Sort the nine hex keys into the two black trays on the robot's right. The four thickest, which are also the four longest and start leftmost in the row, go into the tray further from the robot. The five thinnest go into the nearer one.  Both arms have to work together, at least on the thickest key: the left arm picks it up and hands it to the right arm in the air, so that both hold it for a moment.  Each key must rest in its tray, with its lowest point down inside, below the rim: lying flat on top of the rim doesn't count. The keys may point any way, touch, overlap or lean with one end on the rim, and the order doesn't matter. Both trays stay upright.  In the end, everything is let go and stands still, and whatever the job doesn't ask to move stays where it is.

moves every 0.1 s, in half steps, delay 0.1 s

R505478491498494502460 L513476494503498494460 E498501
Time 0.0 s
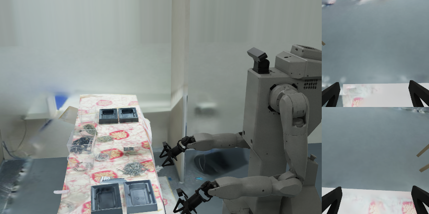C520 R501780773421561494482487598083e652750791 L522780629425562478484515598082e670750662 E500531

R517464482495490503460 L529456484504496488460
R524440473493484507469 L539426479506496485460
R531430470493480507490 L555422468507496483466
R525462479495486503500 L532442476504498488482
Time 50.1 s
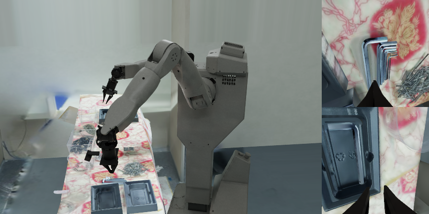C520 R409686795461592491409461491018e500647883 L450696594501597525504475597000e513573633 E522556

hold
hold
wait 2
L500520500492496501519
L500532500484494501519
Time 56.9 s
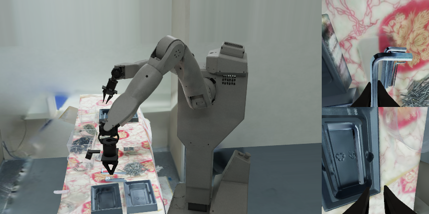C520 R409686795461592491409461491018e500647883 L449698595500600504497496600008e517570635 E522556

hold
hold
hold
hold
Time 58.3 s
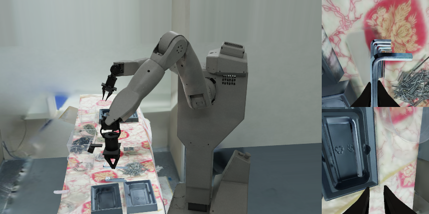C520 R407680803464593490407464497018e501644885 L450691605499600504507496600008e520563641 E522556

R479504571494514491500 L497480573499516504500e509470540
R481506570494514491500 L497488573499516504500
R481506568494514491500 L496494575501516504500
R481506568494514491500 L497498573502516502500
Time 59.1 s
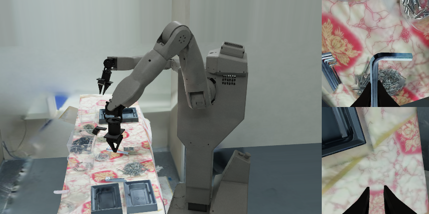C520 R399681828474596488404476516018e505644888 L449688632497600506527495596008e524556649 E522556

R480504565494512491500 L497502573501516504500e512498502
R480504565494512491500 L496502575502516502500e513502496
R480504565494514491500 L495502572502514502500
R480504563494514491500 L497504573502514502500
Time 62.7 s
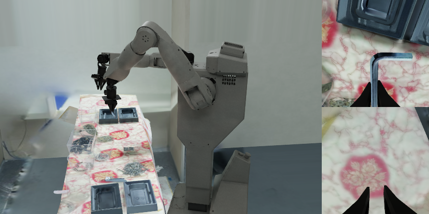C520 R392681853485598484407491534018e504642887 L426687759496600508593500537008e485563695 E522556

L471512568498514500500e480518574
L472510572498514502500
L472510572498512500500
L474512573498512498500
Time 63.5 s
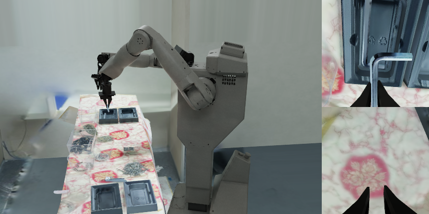C520 R392681853485598484407491534018e504642887 L418689782499600505598500522008e478570716 E522556

L481506537500506502500
L486508530500506500500
L493510525
L496508524500504500500
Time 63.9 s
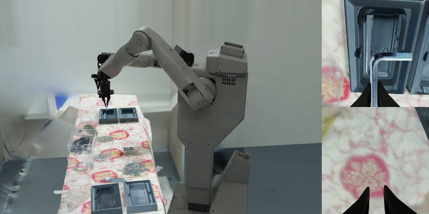C520 R392681853485598484407491534018e504642887 L414689788499600505598500519008e477572721 E522556

L494506521
L494506519500504500500
L495506517
L495508517500504498500
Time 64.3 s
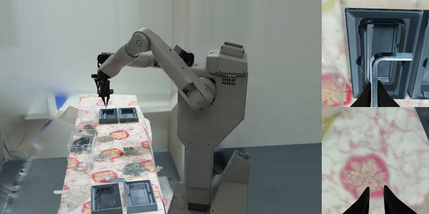C520 R392681853485598484407491534018e504642887 L413689791498600505599501517008e476574723 E522556

L497508516
L498506512
L501506506
L501504504
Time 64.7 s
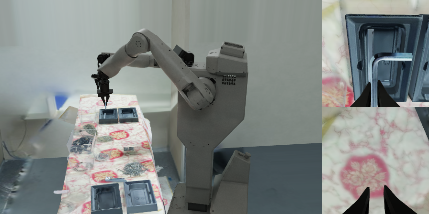C520 R392681853485598484407491534018e504642887 L412689793499600505599500515008e476575725 E522556

L501504504
L500504502
L500504502
L500504502
L500504502
L500504500
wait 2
L500504500
hold
L504526503
L504548503
L506560503
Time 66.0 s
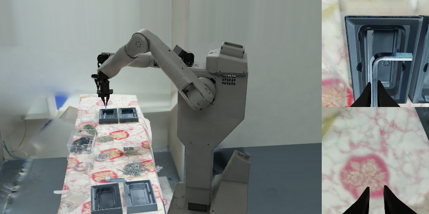C520 R392681853485598484407491534018e504642887 L412692793498600506599501516008e474577725 E522556

L508560503
L508548503
L504538503
L502530500
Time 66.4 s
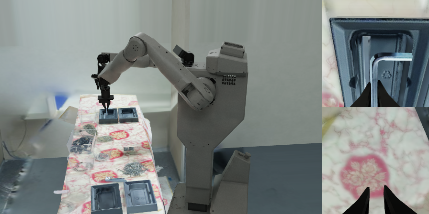C520 R392681853485598484407491534018e504642887 L413702794500600505599499516008e471581726 E522556

L500526500
L500518500
L500518500
L500518502
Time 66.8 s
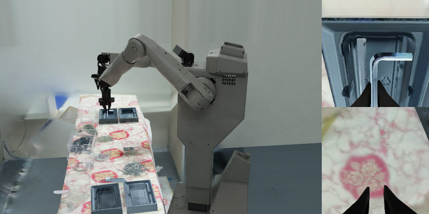C520 R392681853485598484407491534018e504642887 L414704794500600505599499515008e470583727 E522556

L500520502
L500522500
L498516500
L498510500500500502514
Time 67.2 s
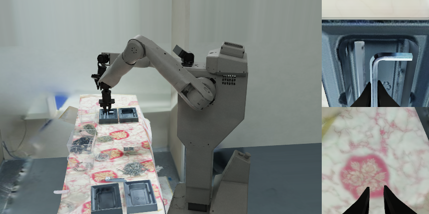C520 R392681853485598484407491534018e504642887 L414707794500600505599499515009e469584728 E522556

L498504502500500502508
L498504500
L500504500
L500504500
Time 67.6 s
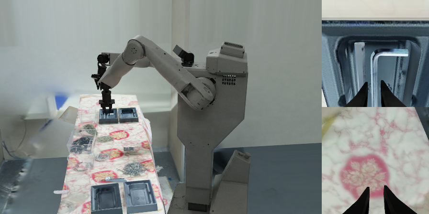C520 R392681853485598484407491534018e504642887 L414707794500600505599500515016e470583727 E522556

L500504500
L500504500
L500504500
L500504500
L498504500
L498504500
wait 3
L503478496
L503454492
L505434485
L504424478
L509432463502496500508
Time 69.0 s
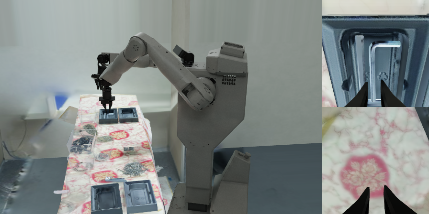C520 R392681853485598484407491534018e504642887 L415698792499600505599500515016e473578725 E522556

L517444452502492500508e527456444
L525464442502488500505
L524478433504484501500
L529488432504484499500
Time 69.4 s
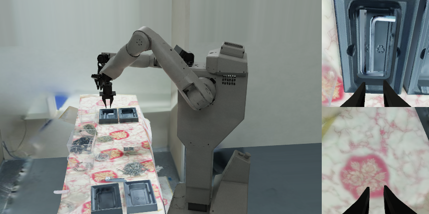C520 R392681853485598484407491534018e504642887 L419690783498600507598501521023e478570715 E522556

L529494430504486499500
L528498428502486500500
L529496432502486500500e531472455
L528496434504486501500e533474455
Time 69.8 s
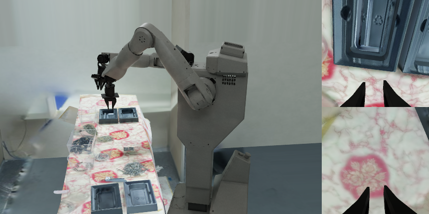C520 R392681853485598484407491534018e504642887 L425689767497600507595500532023e484564704 E522556

L528494434504488501500
L530496434504486501500
L527498432504486501500
L528498434504486501500
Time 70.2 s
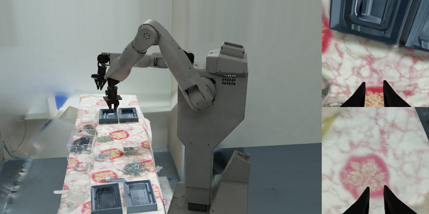C520 R392681853485598484407491534018e504642887 L430689754495600509591501541023e489559695 E522556

L526496434504486501500
L526496434504486501500e526496425
L524498433504486501500e525500421
L526500434504486499500
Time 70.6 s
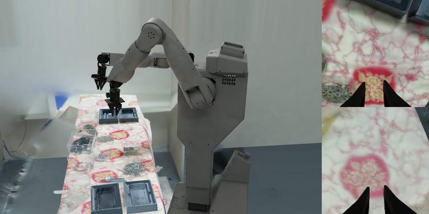C520 R392681853485598484407491534018e504642887 L435688740494599510587501550023e495557683 E522556

L523502429504486499500
L522498435504486501500
L520498437504486501500
L520500435504486501500e532510425
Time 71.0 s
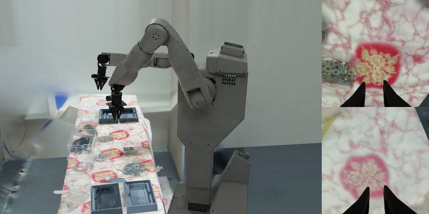C520 R392681853485598484407491534018e504642887 L438688728493599510582500557023e500557672 E522556

L518500434504486499500e533514421
L519502432505486497500
L515502430505486497500
L516500434505486497500
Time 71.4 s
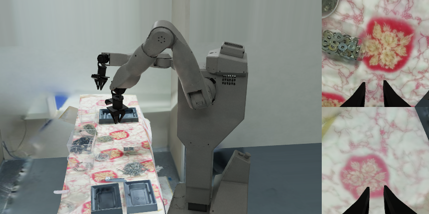C520 R392681853485598484407491534018e504642887 L441689712492599511575498566023e507558659 E522556

L516500436505486495500
L514502435503486494500
L512504435503486496500
L510504435505486497500
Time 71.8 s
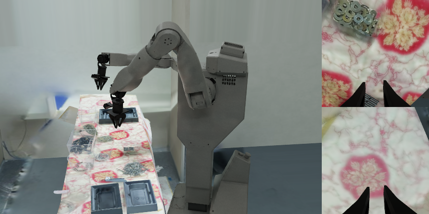C520 R392681853485598484407491534018e504642887 L443689700494599512568496573023e513559652 E522556

L510504435505484495500
L508504434505484495500
L506504436503486496500
L502502433502486498500e526504482
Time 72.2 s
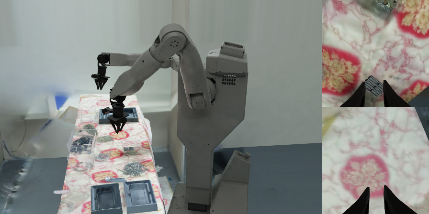C520 R392681853485598484407491534018e504642887 L446690684496599514559491580023e519560646 E522556

L504502434503486496500e523502488
L504504432503486496500
L500504433503486496500
L500504433505486497500
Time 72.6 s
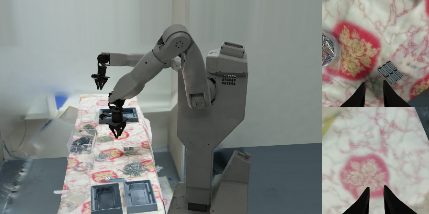C520 R392681853485598484407491534018e504642887 L447690672497599514551489585023e523561643 E522556

L502506433505486497500
L504506432503484496500e508500499
L504506434503484496500e503498507
L502504431503486496500
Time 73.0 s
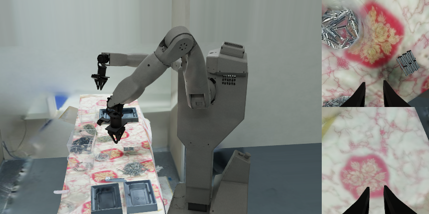C520 R392681853485598484407491534018e504642887 L448691656498599517540485591023e526562640 E522556

L502506431503486496500
L503508429503486496500
L504510434503486494500e494508497
L502508433503486494500e490508500
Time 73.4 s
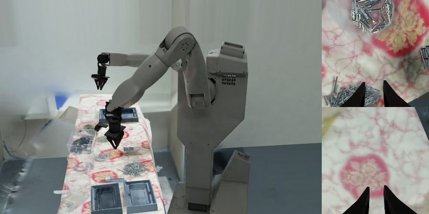C520 R392681853485598484407491534018e504642887 L448691644499598518531483593023e526562639 E522556

L502508431503484496500
L503510429503484496500
L505510430503486494500
L504510432503486494500e483514495
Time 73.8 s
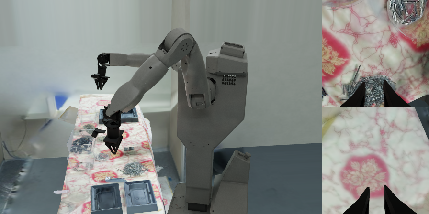C520 R392681853485598484407491534018e504642887 L448691629499598519521481596023e525563638 E522556

L505512430503484494500e478512498
L505516430501484494500
L502516431503486496500
L504528436505486497500
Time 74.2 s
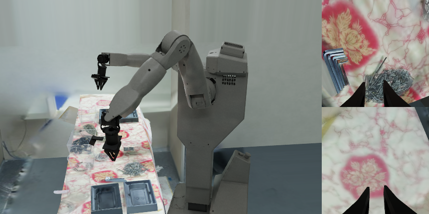C520 R392681853485598484407491534018e504642887 L449692615499598520510480597023e522566636 E522556

L507538438503486494500e471532482
L507532465503492494500e468520498
L504532476
L500530476
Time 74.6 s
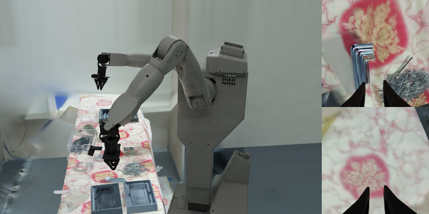C520 R392681853485598484407491534018e504642887 L451698605502598521503479598023e518570633 E522556

L500532478
L502530480
L504528489e482516497
L503524492e482514501
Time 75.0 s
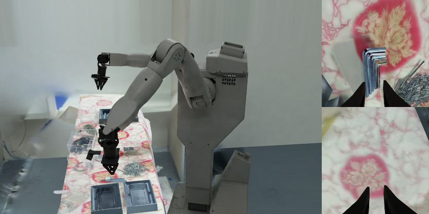C520 R392681853485598484407491534018e504642887 L449701602500598522504478598023e516573631 E522556

L506524491
L502520490
L501518492
L501520494
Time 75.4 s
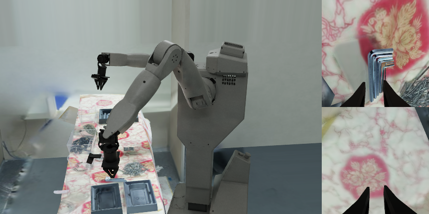C520 R392681853485598484407491534018e504642887 L450704599501598521504479598023e514575631 E522556

L503518496
L502514498
L502510502
L502506502
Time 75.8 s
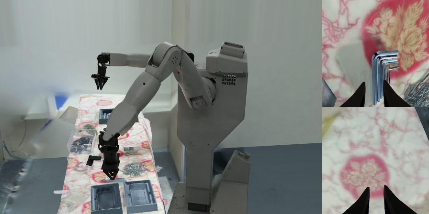C520 R392681853485598484407491534018e504642887 L450705599501598522503478598023e514576630 E522556

L502506502
L502506502
L502506502
L502506502
L502506502
L500504500
hold
L500504500
L500504500
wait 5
L500504500
L503506496
L505510493
L505518493
L503522494
L502522498
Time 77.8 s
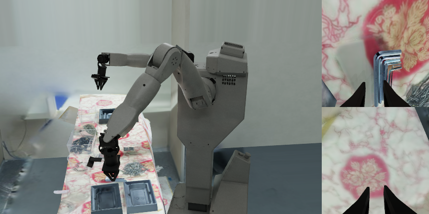C520 R392681853485598484407491534018e504642887 L451708598501597523503477597023e513578629 E522556

L500518500
L498512500
L498512498
L499510496500500502495
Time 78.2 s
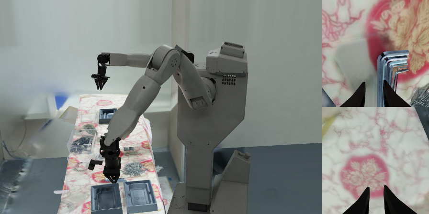C520 R392681853485598484407491534018e504642887 L452710598502597523503477597023e513579628 E522556

L499510492500500502495
L498512491491500502492
L497512493484500501495
L498508491486500501493
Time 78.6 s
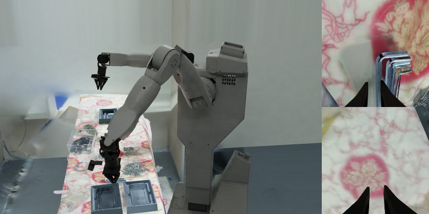C520 R392681853485598484407491534018e504642887 L451710596501598518502482598012e513579628 E522556

L501508496494502501495
L500508498498500502495
L500506502500500500495
L500506502500500500495
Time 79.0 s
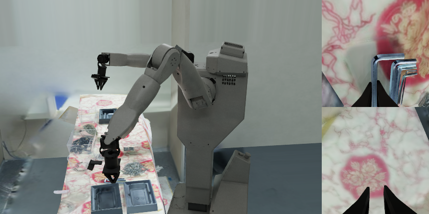C520 R392681853485598484407491534018e504642887 L451710596500599515503485599006e513578629 E522556

L502506500500500500495
L502506500500500500506
L500506502
L498502502
L496498501
L494484501
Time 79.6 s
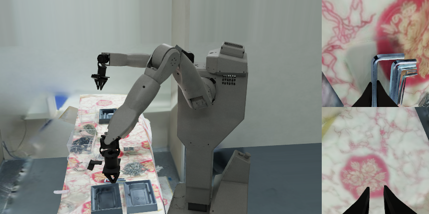C520 R392681853485598484407491534018e504642887 L451710596500599515503485599006e513577630 E522556

L492470501
L494448499
L497430495
L499430496
L501442494
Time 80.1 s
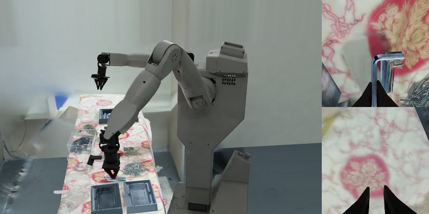C520 R392681853485598484407491534018e504642887 L451702597501599516504484599006e514573632 E522556

L498466498
L498484498
L498494500
L500496500
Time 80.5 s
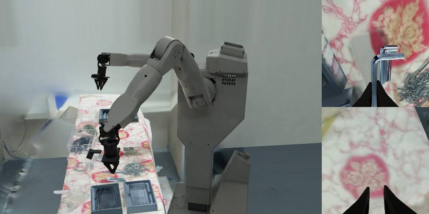C520 R392681853485598484407491534018e504642887 L451697596500599515504485599006e516570635 E522556

L498496498
L498496498
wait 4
L500488522500504502507
L500474543500510502500
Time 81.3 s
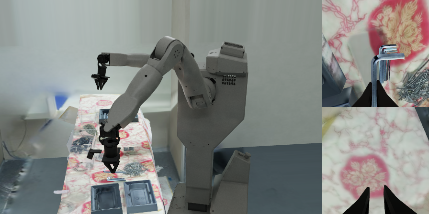C520 R392681853485598484407491534018e504642887 L451697597500599515504485599006e517569636 E522556

L497464560497514504500
L494464566497516506500
L491470572499516506500
L495478572499516504500
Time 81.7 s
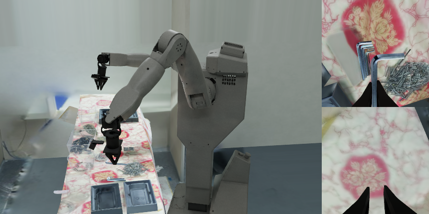C520 R392681853485598484407491534018e504642887 L451690611500599515515485598006e520562642 E522556

L497488571497516504500
L496494575497516506500e524486513
L494496574497514506500e525490507
L494496576499514504500
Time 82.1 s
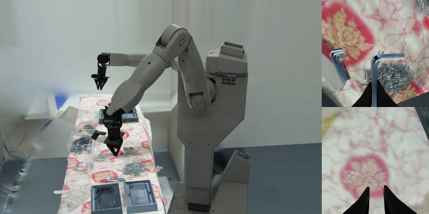C520 R392681853485598484407491534018e504642887 L450688626498599514526487596006e523558646 E522556

L497500573499514504500
L494500574499514504500
L496500575499514504500
L494500574497514504500e514498503
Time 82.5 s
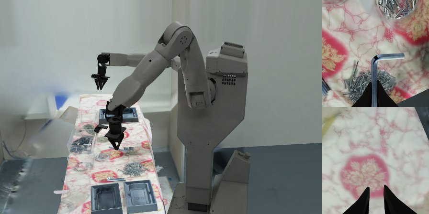C520 R392681853485598484407491534018e504642887 L450688638498599513534488593006e525557648 E522556

L495500572497514504500e514500499
L494500576499514504500
L499504573499514504500
L499504573499514504500
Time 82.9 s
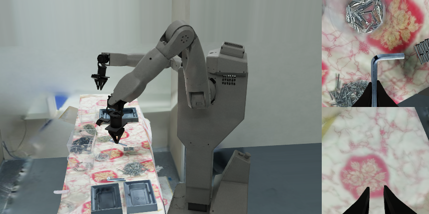C520 R392681853485598484407491534018e504642887 L449687655496599512544490589006e526555649 E522556

L496502575499516504500e499500506
L495502572497514504500e497502504
L497502573499514504500
L496504575499514504500
